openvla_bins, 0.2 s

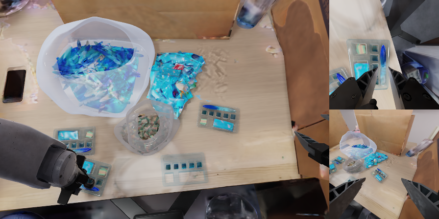R 345 37 552, -39 -40 83, 87 -46 18, 82. L -276 244 767, -2 46 89, -23 86 -45, 23. Camera 848, 0 -41 -91

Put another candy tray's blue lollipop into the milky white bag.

128 128 128 128 128 128 254 126 129 132 128 130 129 70
